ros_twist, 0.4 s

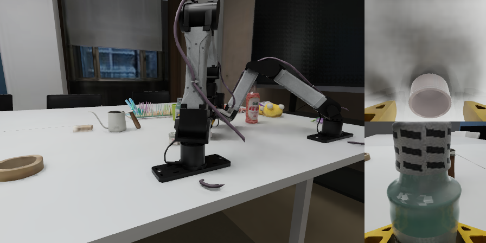R 383 161 68, 19 98 1, 98 -19 3, 39. L 227 123 21, 1 3 -100, -71 71 1, 53. Camera -404 538 219, 88 -43 -21, -44 -90 0

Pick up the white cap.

right_twist: {linear: {x: 0.001, y: 0.000, z: -0.014}, angular: {x: -0.01, y: -0.01, z: -0.01}}
right_gripper: {position: 0.029}
left_twist: {linear: {x: 0.000, y: 0.002, z: -0.001}, angular: {x: 0.00, y: -0.01, z: 0.00}}
left_gripper: {position: 0.053}
